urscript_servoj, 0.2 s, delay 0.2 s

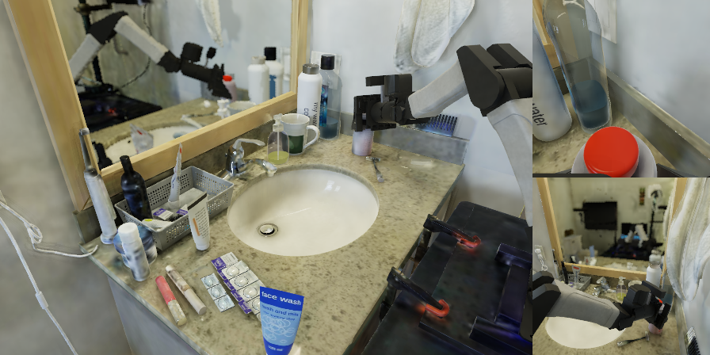R joints -39 137 95 23 -1 0, 507 -406 85, 74 -59 -33, -62 -78 0, 73. Camera 122 578 495, 53 -68 -50, -79 -61 -1
servoj([-0.6780, 2.3827, 1.6519, 0.3972, -0.0095, 0.0032])
rq_move(2)

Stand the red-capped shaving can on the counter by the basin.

servoj([-0.6734, 2.3857, 1.6554, 0.3950, -0.0076, 0.0032])
